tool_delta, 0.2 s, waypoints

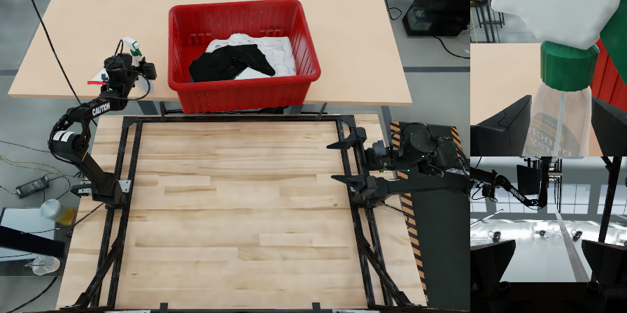R 259 666 300, -100 5 0, 0 2 -100, 80. L -370 810 794, 9 22 97, 100 0 -10, 43. Camera 1002, 0 90 43, 100 0 0

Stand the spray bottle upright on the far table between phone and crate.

R500500500 L494500501500500500457
